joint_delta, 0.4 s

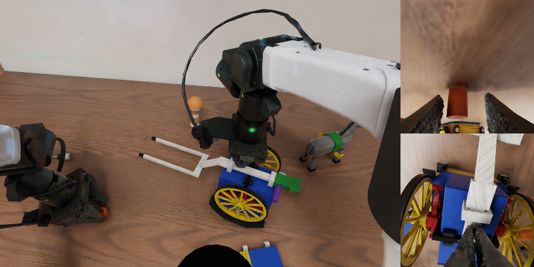R joints 29 113 96 -72 -1 -59, 331 -65 130, 1 0 -100, 100 -4 1, 0. L joints 18 94 39 -34 31 -90, 246 238 25, 16 -48 -86, 96 29 2, 38. Camera -25 2 567, 70 4 -71, 9 -100 3

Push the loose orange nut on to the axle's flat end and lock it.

R502504475501501502500 L487515498500497496474
